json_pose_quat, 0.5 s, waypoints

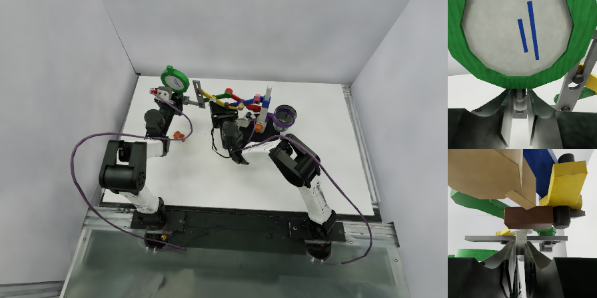R 437 119 186, 97 22 5, 5 3 -100, 12. L 458 260 218, 96 -22 16, -23 -97 6, 15. Camera -159 42 930, 47 3 -88, 6 -100 0
{"right": {"position": [0.437, 0.119, 0.186], "rotation": [0.573, -0.533, 0.434, -0.446], "gripper": 0.012}, "left": {"position": [0.458, 0.260, 0.218], "rotation": [0.108, 0.645, -0.052, 0.755], "gripper": 0.015}}

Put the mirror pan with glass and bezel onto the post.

{"right": {"rotation": [0.572, -0.534, 0.434, -0.446], "gripper": 0.000}, "left": {"position": [0.479, 0.260, 0.217], "rotation": [0.114, 0.643, -0.051, 0.756], "gripper": 0.000}}
